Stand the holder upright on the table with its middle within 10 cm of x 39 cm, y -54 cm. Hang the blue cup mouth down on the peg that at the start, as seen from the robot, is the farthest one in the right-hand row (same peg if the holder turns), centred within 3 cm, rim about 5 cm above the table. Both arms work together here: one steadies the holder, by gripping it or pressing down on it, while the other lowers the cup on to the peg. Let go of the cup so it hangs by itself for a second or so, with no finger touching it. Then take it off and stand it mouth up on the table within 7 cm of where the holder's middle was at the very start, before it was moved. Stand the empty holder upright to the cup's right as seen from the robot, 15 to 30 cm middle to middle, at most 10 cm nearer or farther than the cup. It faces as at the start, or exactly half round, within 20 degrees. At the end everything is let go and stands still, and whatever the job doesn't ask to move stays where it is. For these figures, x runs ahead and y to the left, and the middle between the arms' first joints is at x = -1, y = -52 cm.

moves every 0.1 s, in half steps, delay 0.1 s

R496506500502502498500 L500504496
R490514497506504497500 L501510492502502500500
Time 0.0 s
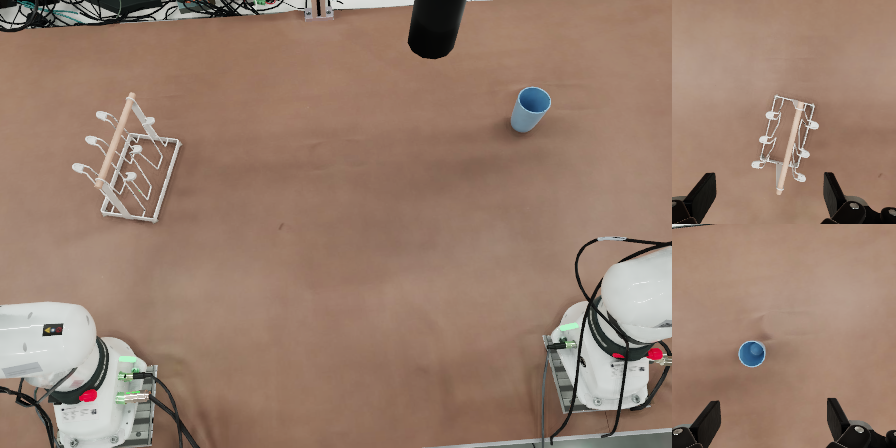C567 R639667445501600506600499500089e636618324 L365670422502600501600498509089e371619304

R478532494513510491500 L503522482506504500500
R467548487519516486500 L504532472510504501500
R456562472526522480500 L506540456514508501460
R449570460530524478500 L509544441518510499460
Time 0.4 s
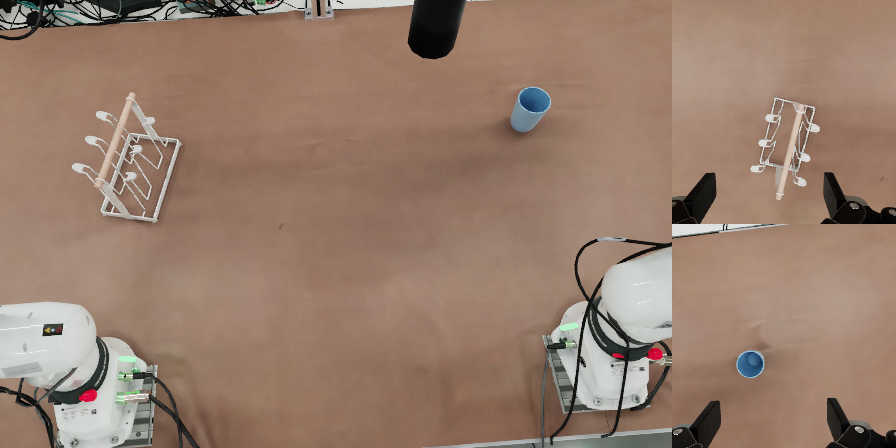C567 R637673448505599511600496495089e635618322 L365675422502600502600498509088e371619302

R450574452534524479500 L510544431520510500460
R452574450534524479500 L512546425520510500476
R456576450536524479500 L512548425520512500492
R458574454536526477500 L514550427520512498500
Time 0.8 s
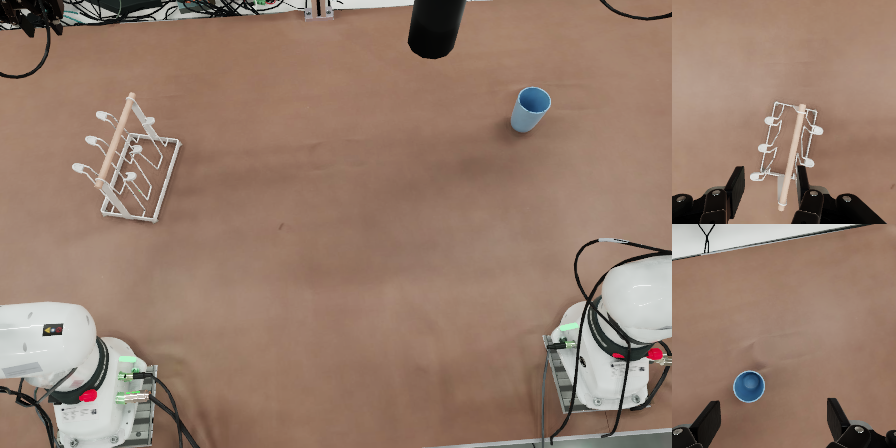C567 R628684446518595525597486482089e634616312 L366682417501600510600498506047e372617290

R459574459536526479500 L514552431520512498500
R459572460534526479500 L516552433520512498500
R463570465534524479500 L515552435520510498500
R464568469536524479500 L517552437520510496500
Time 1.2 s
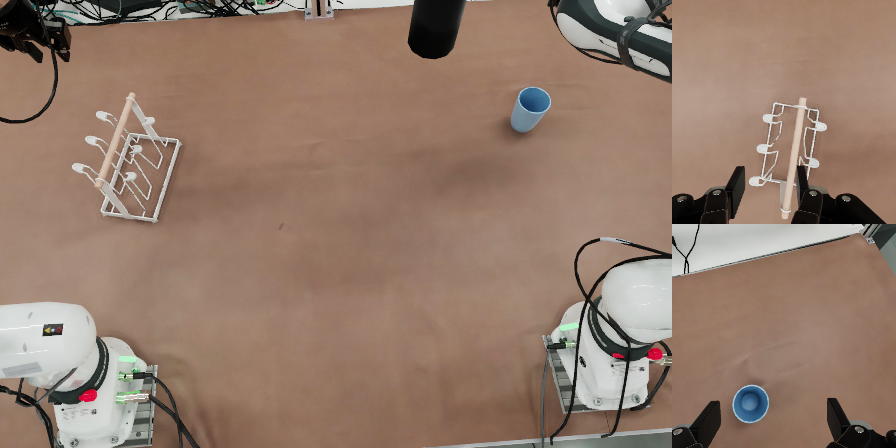C567 R620697441533587536592479467089e632616306 L367691410501598518600499501047e373616278

R466568473536524479500 L517552439520510496500
R468568477536524479500 L515550441520512496500
R465572483536524481500 L515550443520512496500
R465576489534526481500 L515548445522512496500
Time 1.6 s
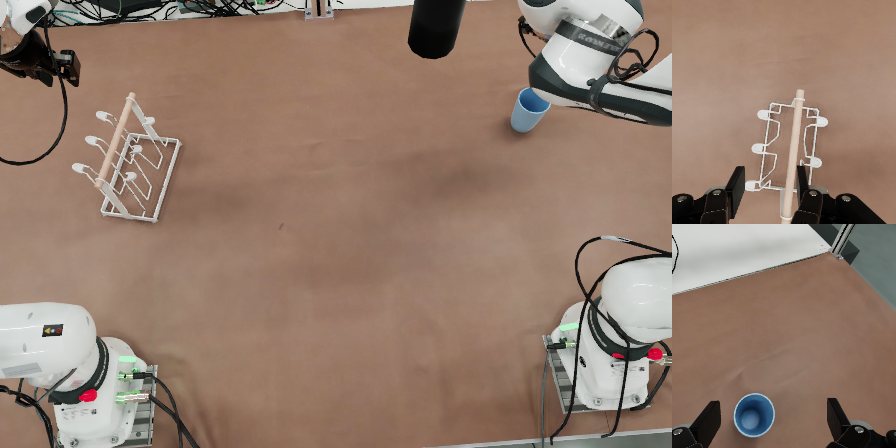C567 R614708437548575545584475452089e629616306 L368700404501597525600499497047e374617268

R467580491532526479500 L516550449522512496500
R464580495532526479500 L516550449522510498500
R462580497532526479500 L516550453520510498500
R458578501534526481500 L516550455520510498500
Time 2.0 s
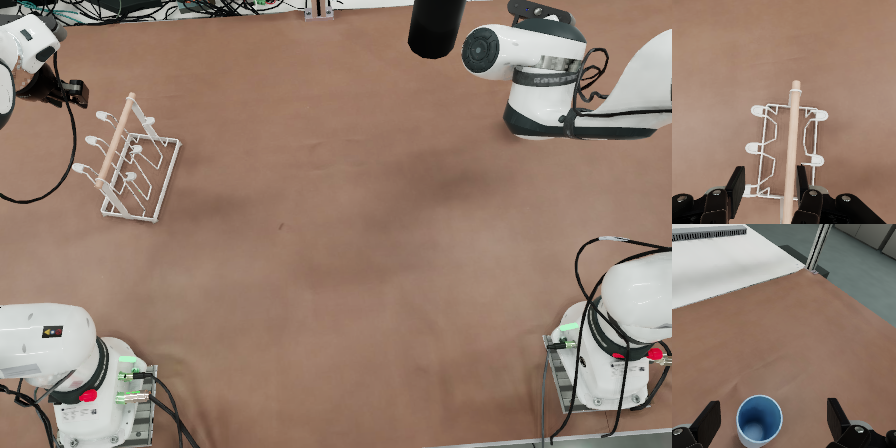C567 R609721433562561550574475438089e625617316 L369710398503594533600500493047e373619261

R453578506534526481500 L515550461520512496500
R451580508534526481500 L515552465520512496500
R451584508534526479500 L514550473520510496500
R451586508534526479500 L514548477518510497500
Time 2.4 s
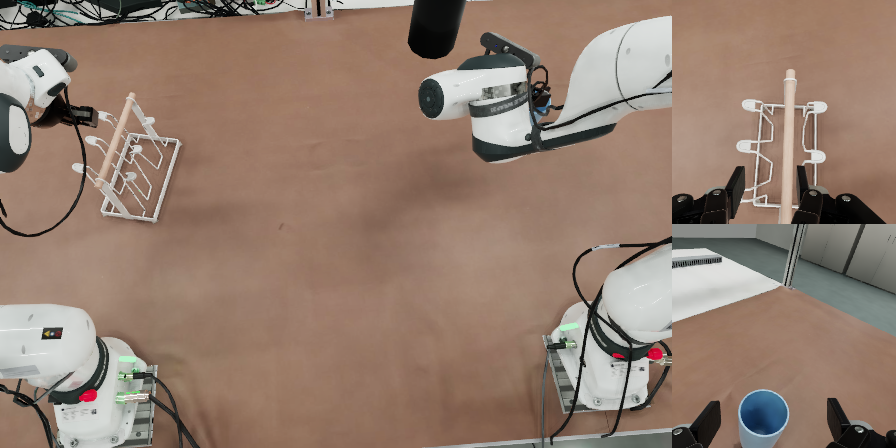C567 R604733430574545550563479425089e619623333 L370720395504592540599500489047e372620257

R453590510534526479500 L513540485514508497500
R457592510534526479500 L513536491510506497500
R463592511534528479500 L510528499506504497500
R467592511536528477500 L507524507
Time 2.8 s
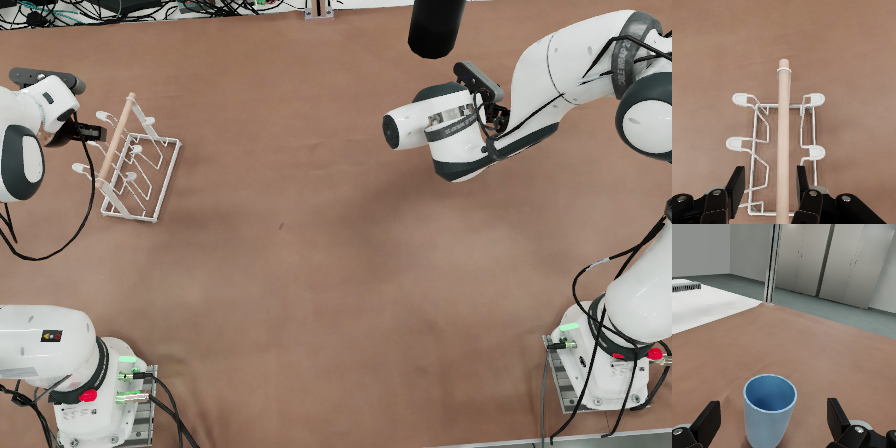C567 R598746429584530546551485416089e608638351 L372727392506589545599500487047e371620257

R473586512534526479500 L505520510
R479578514532522481500 L503516512
R485560515525518484500 L503512510
R489546515521514488500 L503506510
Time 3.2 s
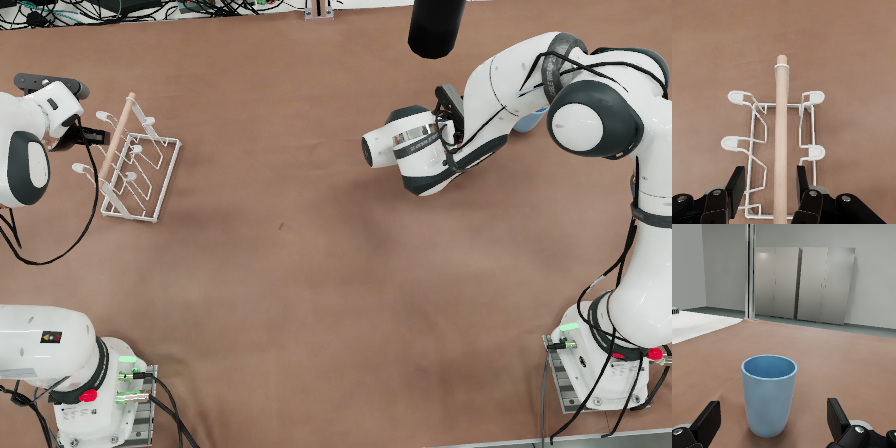C567 R596760428591515539540493409089e596656361 L372730392506589546599500487047e370619260

R493532513517512491500 L503502508
R495524512513510493500 L503498508
R495518510513508493500e468544497 L503498508
R496508506510506495500e471528492 L503498508
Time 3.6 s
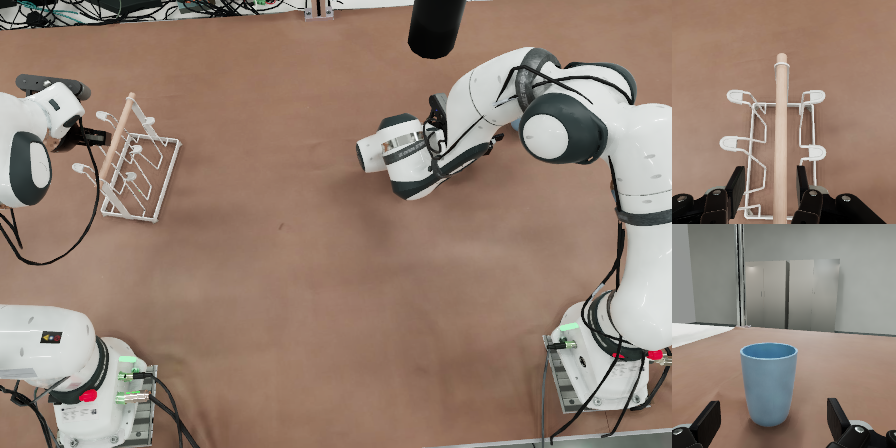C567 R595767430593509535535497407089e591667364 L372731393506589546599500487047e370619261

R496508502508504497500 L501498506
R494510496506504499500 L502500504
R498514496504504500500
R500516496504506502500
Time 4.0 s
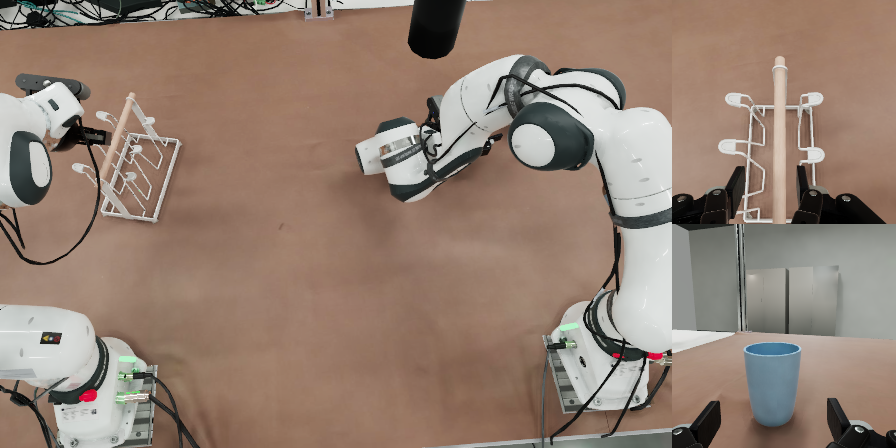C567 R595768431593505536536498407089e588670364 L372730393507588546599499486047e370619261

R502516498504506502500
R502516498504506502500
R500512498504506502500e483508489
R500510498504504502500e481504486
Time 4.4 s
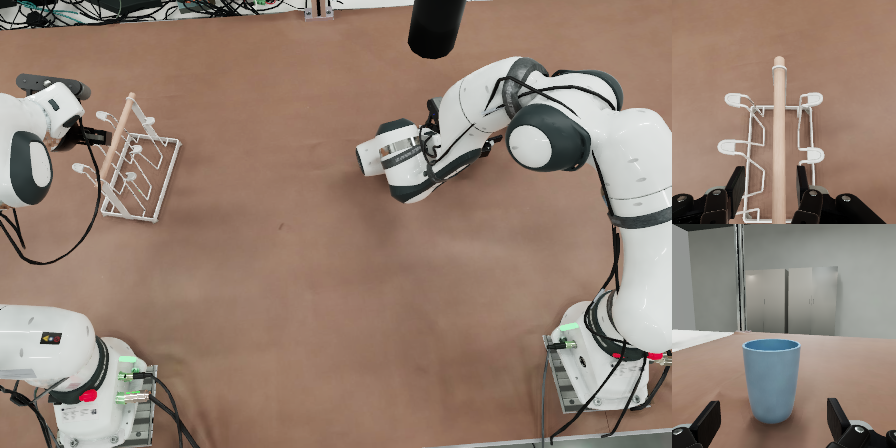C567 R596770431594505535535498406089e588671364 L372731393507588546599499486047e370619261

R496506498
R494502498
R494502496
R496502496502504504500
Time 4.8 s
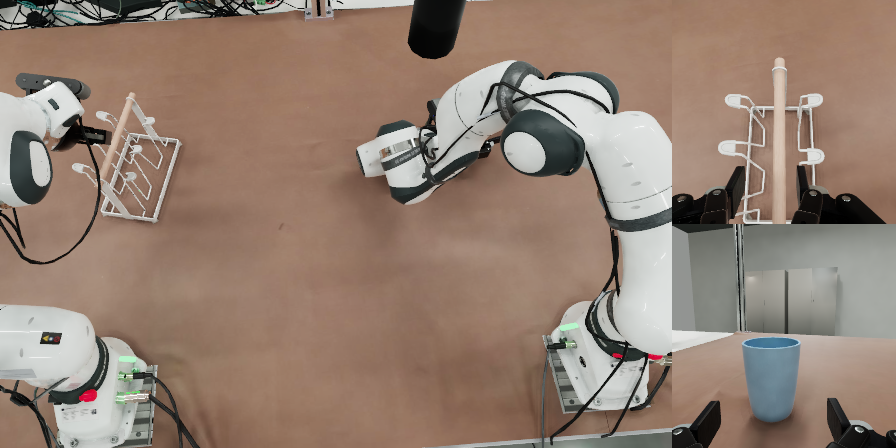C567 R596771431594504535535498406089e586672363 L372730394507588547599499486047e370619261

R498500498
hold
hold
hold
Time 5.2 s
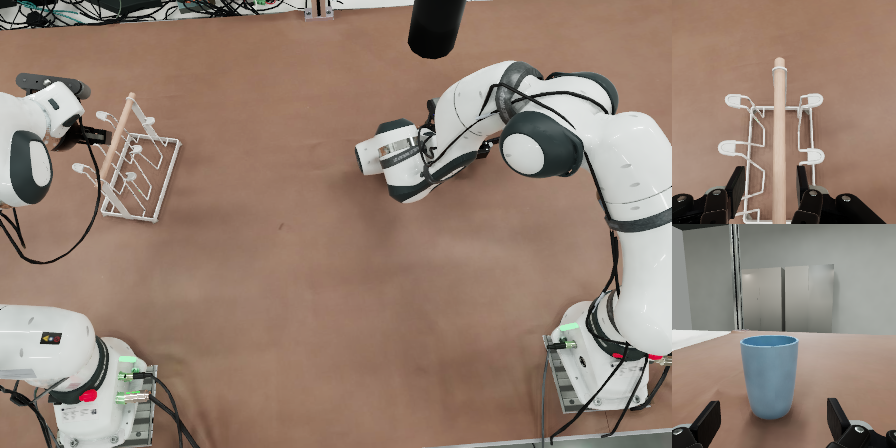C567 R596771431594505533534499406089e586672363 L372730394507588546599499486047e370619262

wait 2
R506504504 L500506502
R511508509 L501512506
R530516521 L503526512
R546526530 L506540521
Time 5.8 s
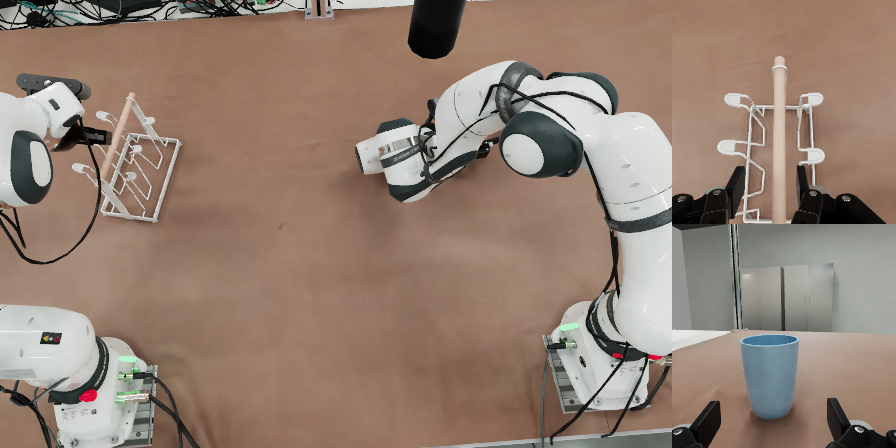C567 R596771431594506533533500406089e586672363 L372731394507588546599499486047e370618263

R565530537 L506554527
R579532541e519508518 L507564533
R587528543e521502518 L505562535
R585520539 L503556532
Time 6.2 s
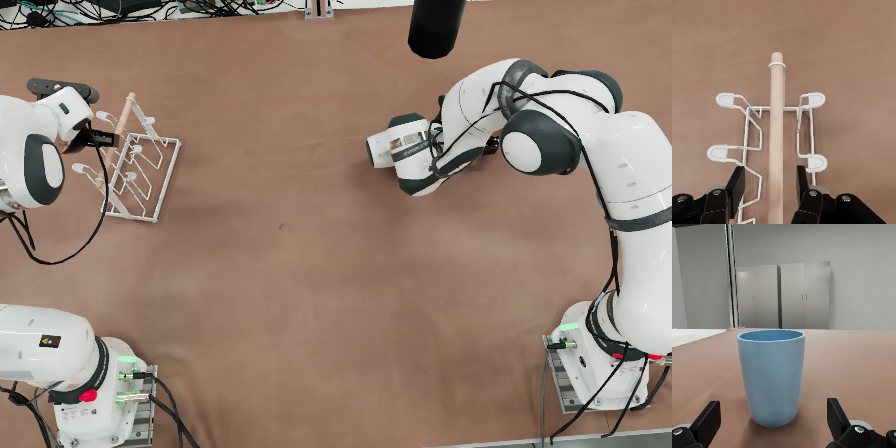C567 R604775436595506531531501405089e588673364 L374738396508588546599499486047e369617272

R564510525498494496500 L502540526
R553506518498494498500 L500528522
R543504516498492498500 L501518516
R541502515498492498500 L501512512
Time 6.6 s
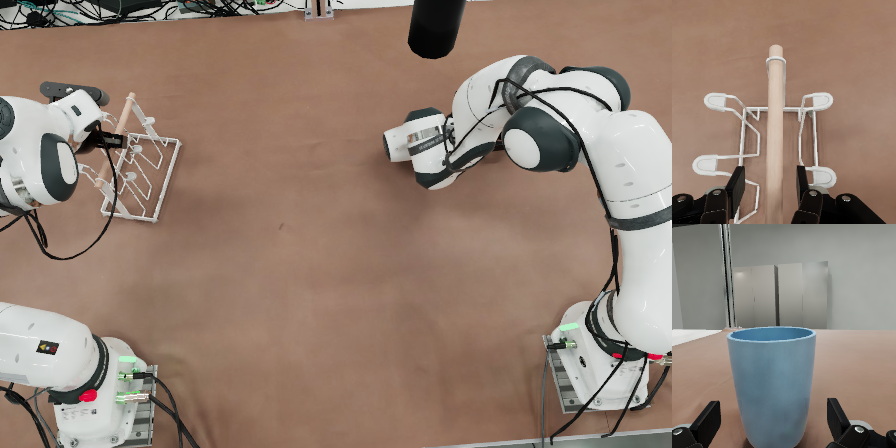C567 R614777440595506530530501405089e590673366 L374745400507589545599499486047e369616283

R535500513498492498500e508486501 L501508508
R531498511498492498500e506484499 L501506506
R527496510498492498500 L501504506
R524494506498492498500 L501504506
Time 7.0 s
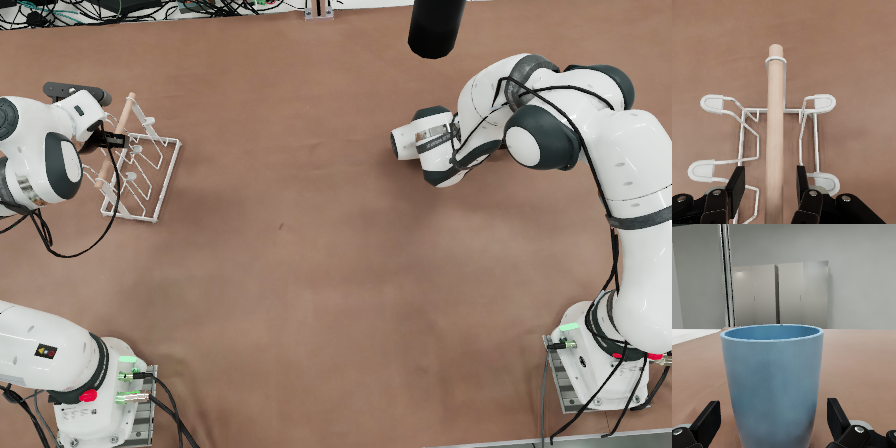C567 R619778442595506530530501405089e591673367 L374747401507589545599499486047e369616287

R522492506498492498500 L502504504
R522492506498492498500 L500502504
R522492506498492498500 L500502504
R518490503498492498500e499480490
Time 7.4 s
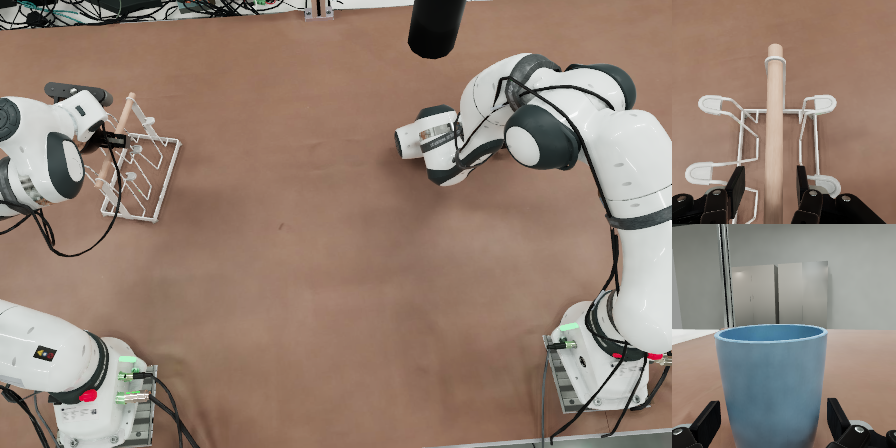C567 R621778443595506530530501405089e591673367 L374747402507589545599499486047e369616288

R514490503498492498500e495480490
R510490501498492498500
R506490495498494498500
R505490492
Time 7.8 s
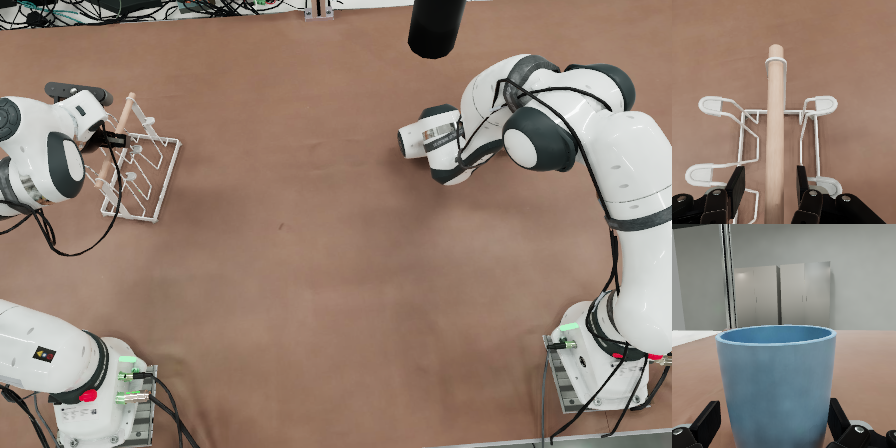C567 R622778444595505531531501405089e590673367 L374747402507589546599499486047e369616289

R507492491
R507492493
R506492497
R502494500
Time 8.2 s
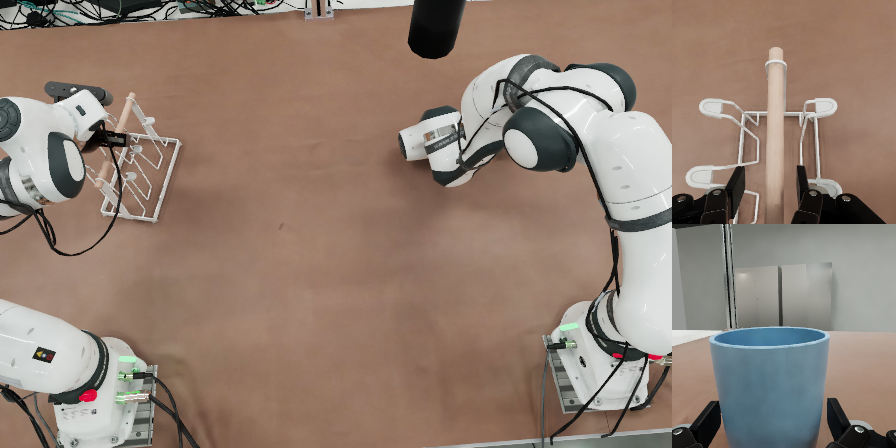C567 R623778443595505532532500405089e590672366 L374747402507588546599499486047e369616289

R500496504
R498500506
R498502506
R498502504
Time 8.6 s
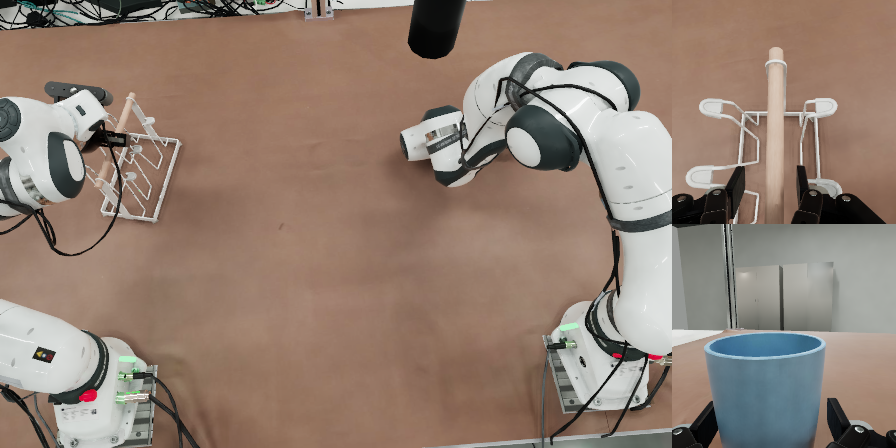C567 R623777443594505533533500406089e590671366 L374747402507588546599499486047e369616289

R500504504
R500504502
R500504502
R500504500
R500504500
R500504500
R500504500
R500504500
R500504500
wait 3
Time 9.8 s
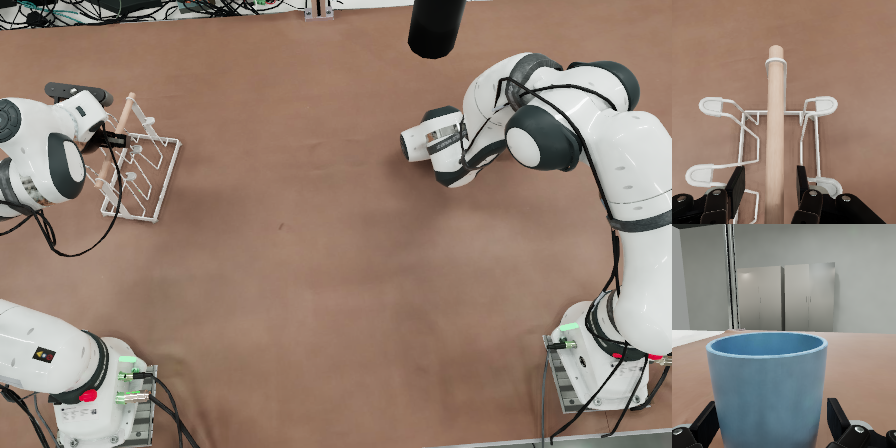C567 R623777443594505533533500406089e590671366 L374747402507588546599500486047e369616289

hold
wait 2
R498500502500500500460 L500498498500500500460
R498500502500500500460 L500498498500500500460
R498500502500500500460 L500498498500500500460
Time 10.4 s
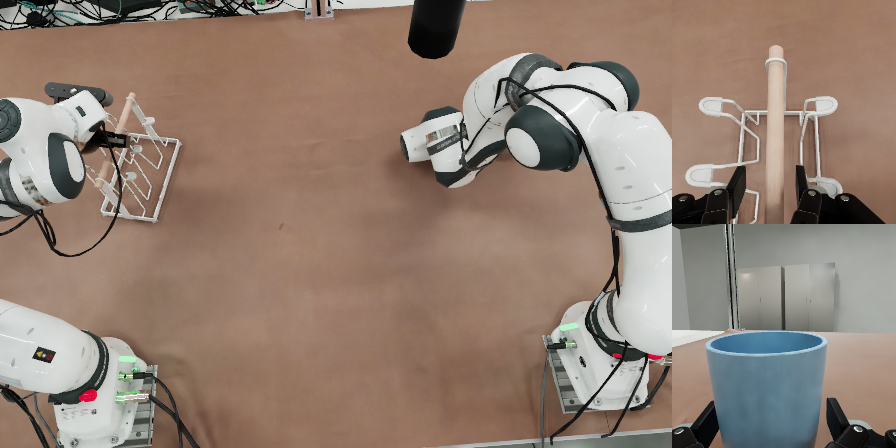C567 R623777443594505533533500406080e590671366 L374747402507588546599500486037e369616289

R498500502500500500460 L500498498500500500471
R498500502500500500460 L500498500500500500485
R498500502500500500460 L500498500500500500484
L500498500500500500484
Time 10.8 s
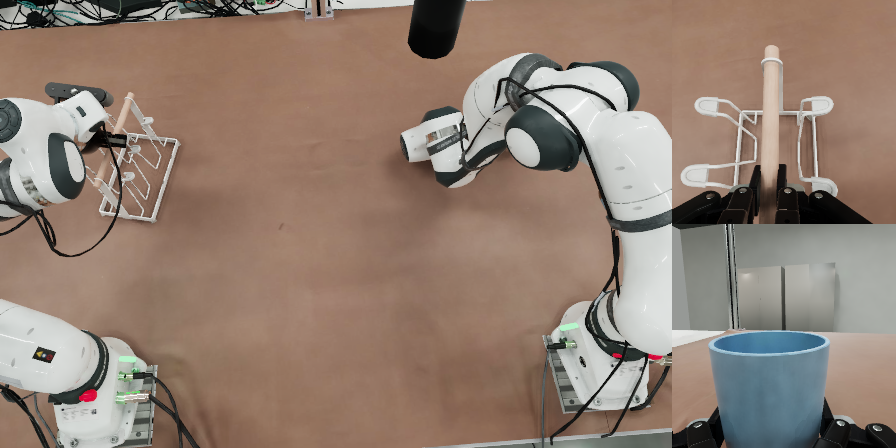C567 R623777443594505534534500406072e590671366 L374747402507588546599500485016e369616289

hold
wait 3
R502498500 L500496500
R502496500 L500496500
R500482500498500506490 L506484499
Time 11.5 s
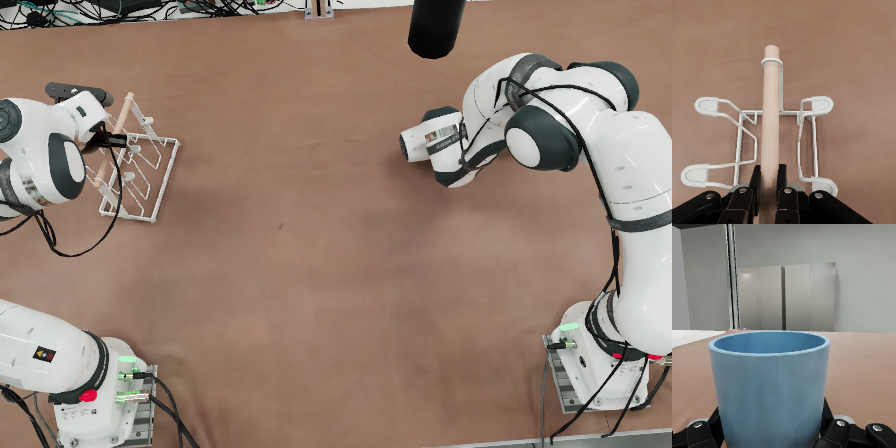C567 R623777443594505534534500406072e590671366 L374747402507588546599500485016e369616289

R498466498497500510490 L512474499
R492444495494502524490 L532460497
R487424491491502537490 L550446496
R484410479486502549490e563338439 L573442496
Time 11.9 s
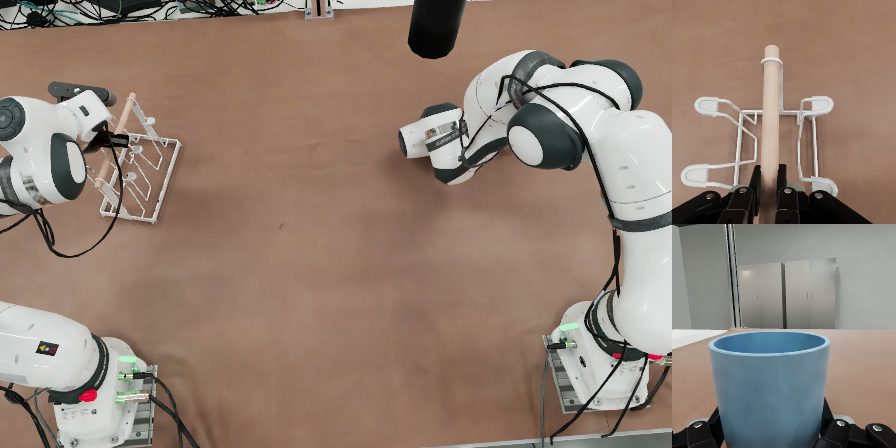C567 R621775445594509534534502406072e592667365 L376747401507589545599500485016e371616287

R485404465481502557490e577324424 L583440497
R480404450479502558490 L591448495
R477410442479500558490 L591458493
R469422437479500558490 L591466495
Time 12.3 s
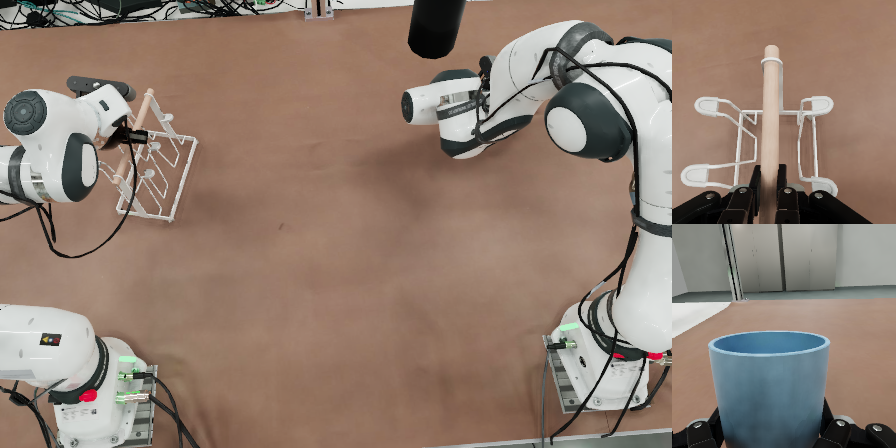C567 R616764447588534533532506406072e600649358 L389741400508589545599499484016e374616281

R465430435479500558490 L591470495
R459438436479500558490 L590472499
R455440438481500559490 L592470502504496500490
R449444440483500559490 L594468506504494500490
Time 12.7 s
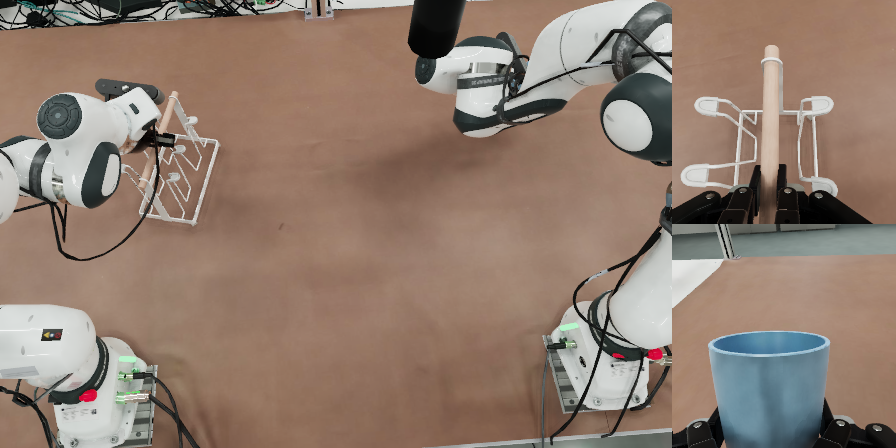C567 R609754442575560528530508405072e610634348 L404741398508589545599499484016e379616279

R445446439483498559490 L594468508504494500490
R443448439483498559490 L594468508
R441450441485498559490 L594470510
R439452443485498557490 L596472510
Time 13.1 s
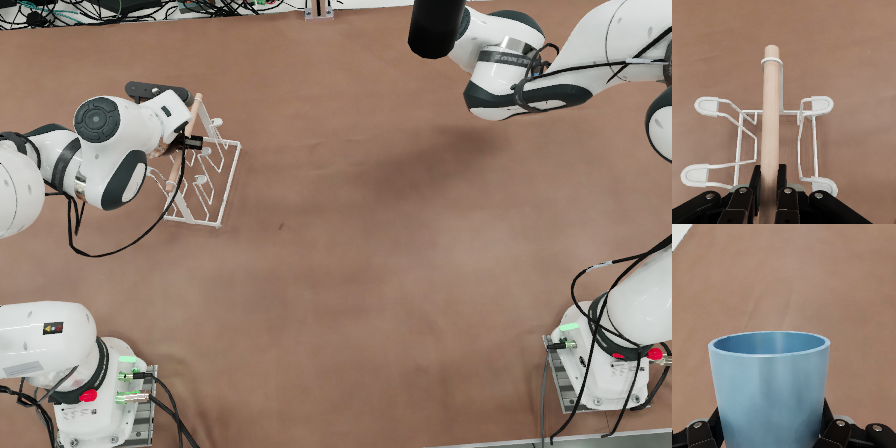C567 R599747438554581522526509404072e618626339 L418740396507589545599500485016e384617278

R438452445487498557490 L599472512
R436456445487498557490 L601474514
R434456446487498557490 L605476515
R434458448489498557490 L607478517
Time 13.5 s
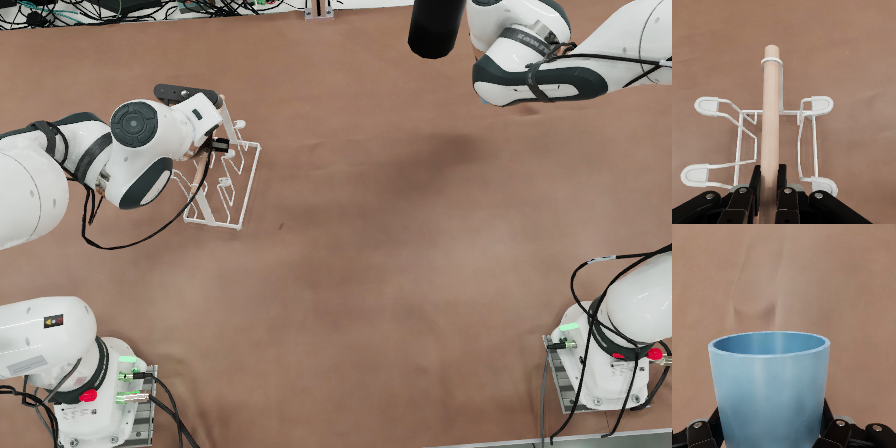C567 R588742433529594515523509403072e622622331 L431739394506589546599501486016e388618278

R432458450489498557490 L611480517
R432460450491500557490 L615482518500496494490
R432460452491500557490 L619484518499496492490
R434462454493500558490 L623484518499496492490
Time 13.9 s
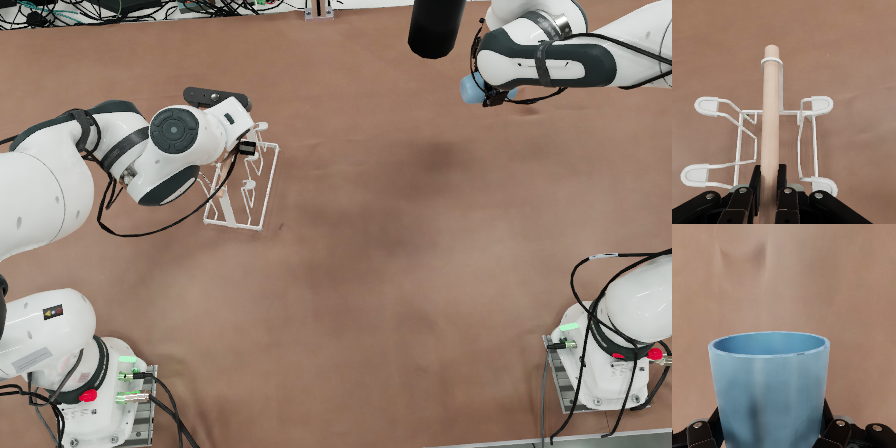C567 R576738428501600508520508402072e625620326 L444739393503588547599504487016e392618280

R433462456493500556490 L625482518499498490490
R435462459493502556490 L617480520499498490490
R458470468497502540490 L600474522499498488490
R460470471497502540490 L602468523499498486490e506506545
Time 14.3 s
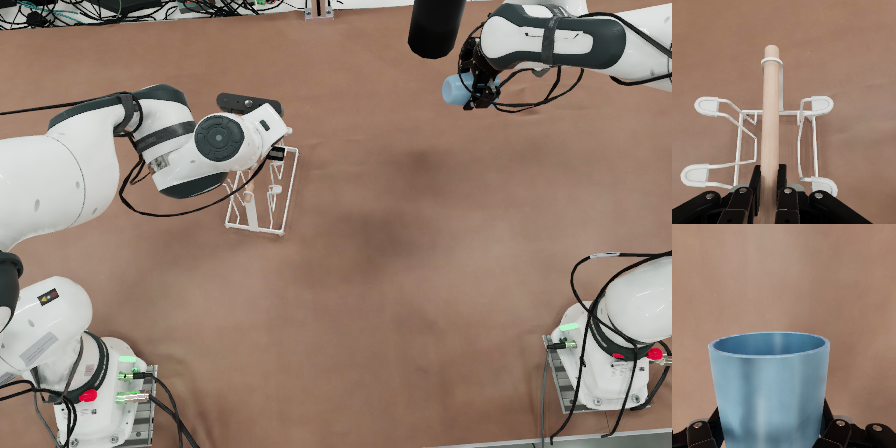C567 R564734423473596501518506402072e626619323 L457742391500588547599506487016e394619287

R452470470496502544490 L610460523499498484490e544514508
R441466467494502552490 L619458522503498486490
R437466465494502554490 L625464518507500493490
R435468463491502555490 L627468523510498497490
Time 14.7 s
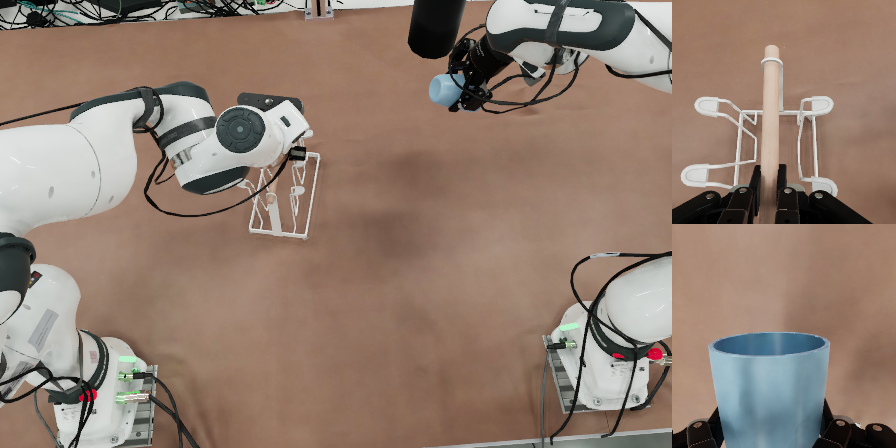C567 R555731420452588498516506401072e626619323 L469742390505590542599500488016e398621291

R431470464491502555490 L626474526512498499490
R429474466489502555490 L628474529512500499490
R426478472489504555490 L624474530510500499490
R424484476489504557490 L622472530510500497490
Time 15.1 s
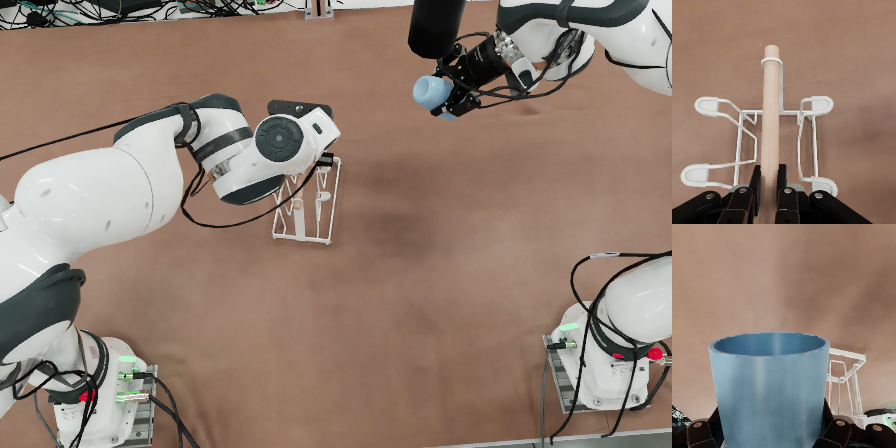C567 R543727415430571493514504401072e626619324 L482745388504590543599501489016e410625288

R425486480489504557490 L610470531508502495490
R425488482489504557490 L602470530509502493490
R425490484489504557490 L584474527507502493490
R425488488489504557490 L568480522505502492490
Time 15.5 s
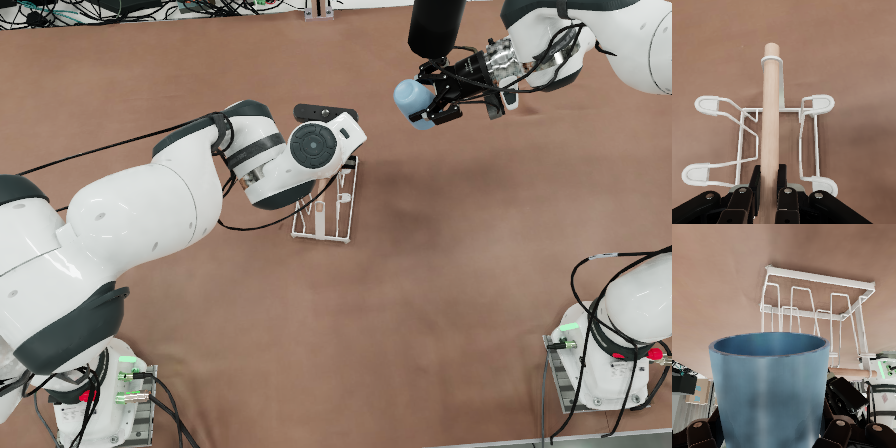C567 R531726411413548489513501401072e624621330 L492747389502589545599503489016e419630287

R500500500500500500490 L500500500500500500490
R500500500500500500490
R505484508 L496500498
R498474504 L496498498
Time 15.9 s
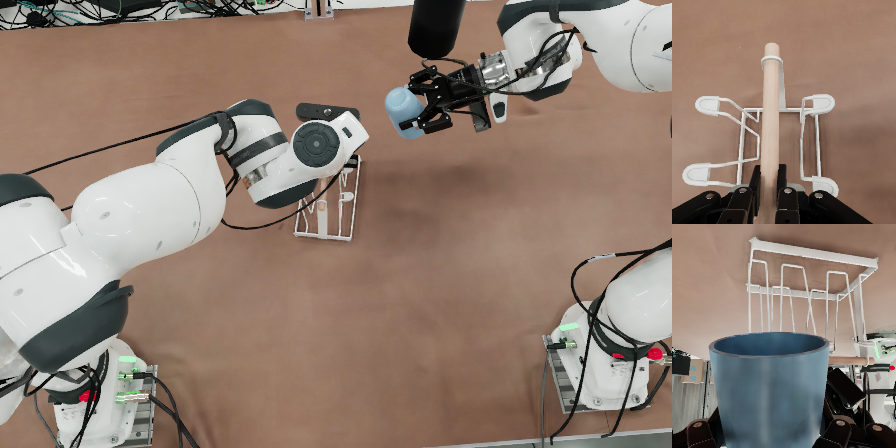C567 R527728408409539486514499401072e622623335 L493747389503590544599502489016e419631288

R500478500 L496496498
R500480500 L496494498
R500480500 L496492496
R500480500 L496490496
R500480500 L496488496
R500482500 L496486496
R502488498 L496484496
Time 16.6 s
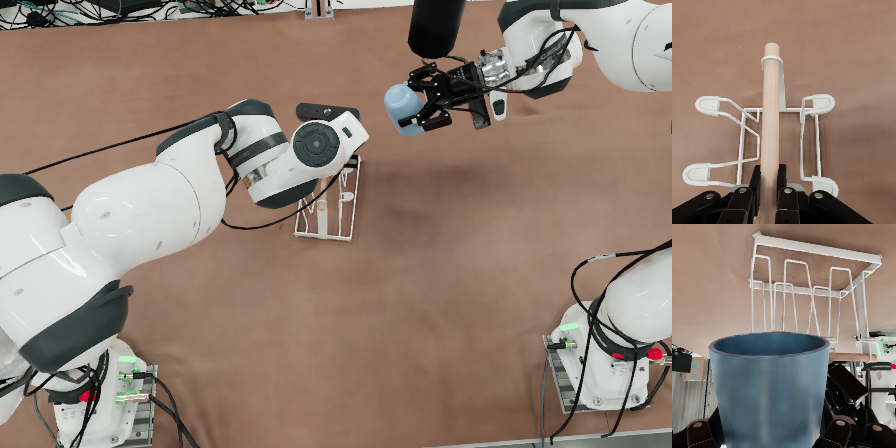C567 R527726409409538487514500401072e622623335 L493747389503590544599502489016e419631288

R502494496 L498482496
R504502494 L499480494
R505506492 L499478494
R504506494 L499478494
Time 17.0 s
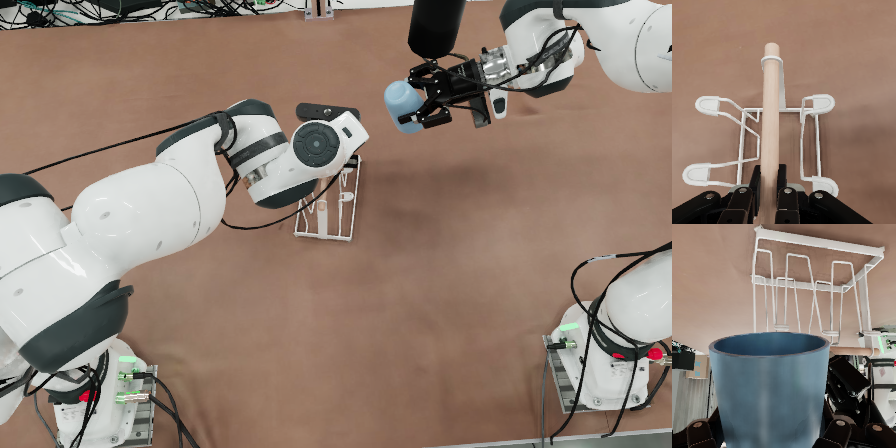C567 R527725409408538488513499401072e623622333 L493747389503590544599503489016e419631288

R502502496 L499478494
L499478494
L499478494
L499478494
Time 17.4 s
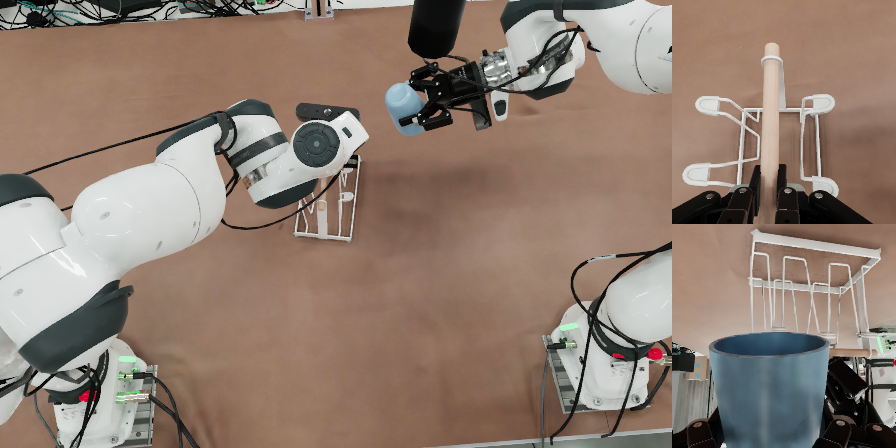C567 R527725409408538488512499401072e623622333 L492747389502590544599503489016e419631288

L499478494
L499478494
L499478494
L500478494
R492498501500500502490 L500478494
R486494501500500504490 L500478496
R464488499499500512490 L500478494
R444484497499500518490 L500478494
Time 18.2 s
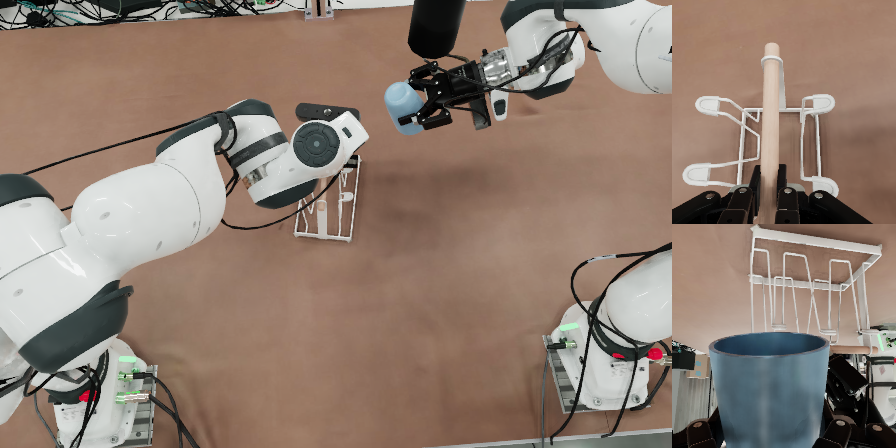C567 R527725409408537488512499401072e623622333 L492747389502590544599503489016e419631287

R422488496498500526490 L500478494
R408500494496500528490 L500478496
R428512500496500522490 L500478494
R431522506496500520490 L500478494
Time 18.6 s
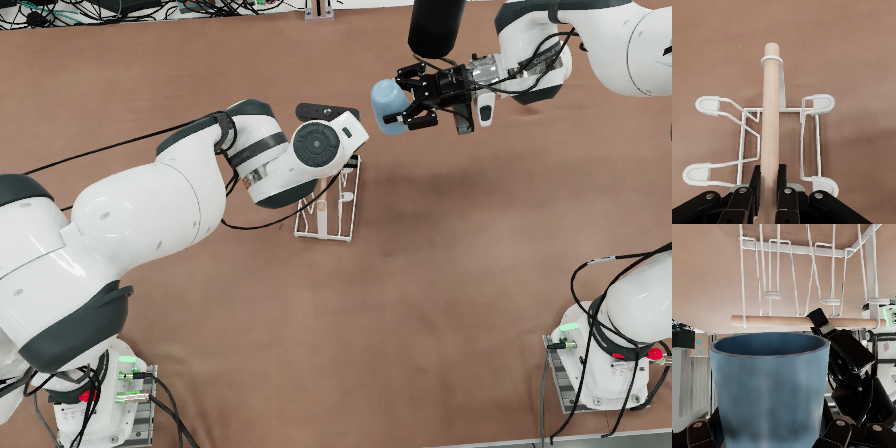C567 R517719406404525489511498401072e621623334 L492747389502590544599503489016e419631287

R433522512498500520490 L500478494
R436520517499500518490 L500478496
R439522515499498518490 L500478496
R445524515499498516490 L500478494
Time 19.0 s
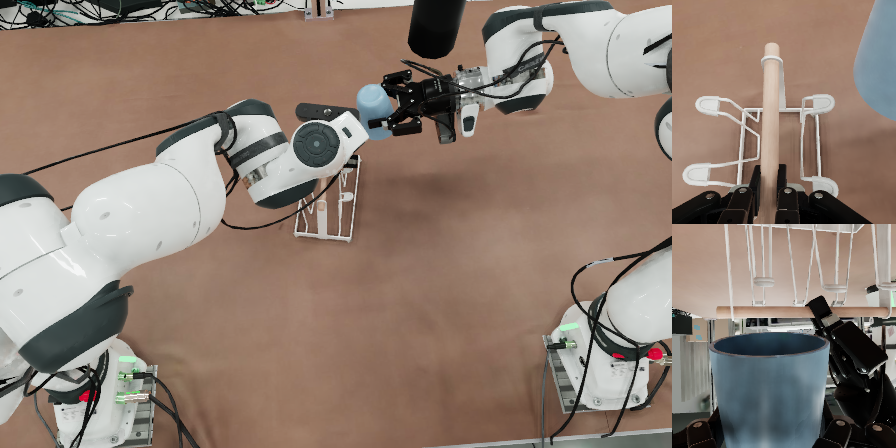C567 R510720404402516490510497401072e618626338 L492747389502590544599503489016e419631287

R449522516499498514490 L500478494
R455522516501500510490 L500478494
R464520517501500508490 L500478496
R467518515501500506490 L500478496
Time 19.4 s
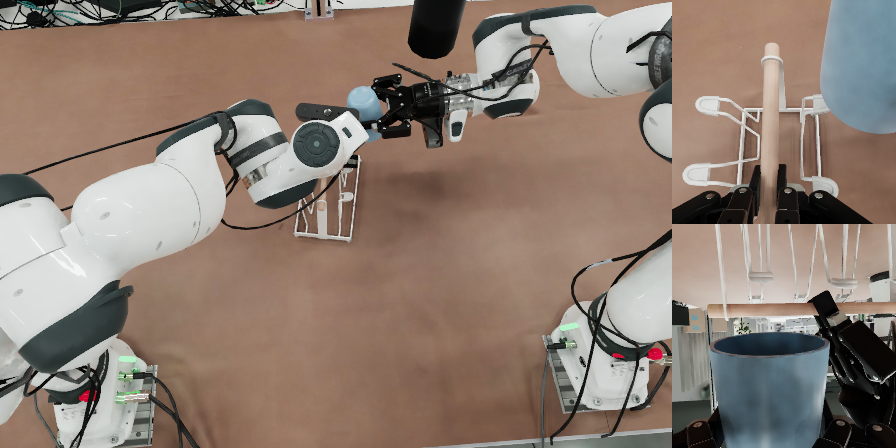C567 R505722404401510489510496401072e616628342 L492747389502590544599503489016e419631287

R467518513500498506490 L500478494
R465520513499498508490 L500478494
R467520513501498506490 L500478494
R469522513 L500478496
